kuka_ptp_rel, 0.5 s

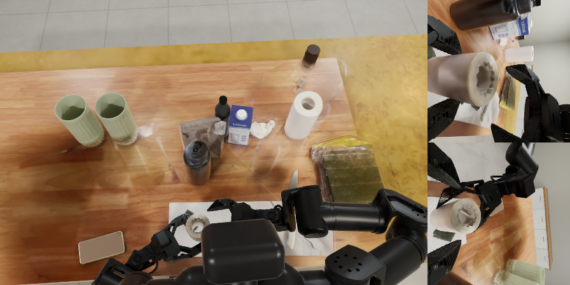R joints -50 -60 72 -152 -64 38 -4, 209 75 195, 8 86 -51, 99 -11 -4, 95. L joints 57 37 6 -146 10 9 -33, 225 72 119, 46 -81 -37, -87 -49 0, 74. Camera 8 52 1235, 43 -3 -90, -6 -100 0

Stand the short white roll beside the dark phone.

R: PTP_REL {A1 -14.87, A2 -1.87, A3 16.26, A4 3.48, A5 -18.80, A6 -5.36, A7 -10.46}
R: GRIP(94.3)
L: GRIP(59.6)
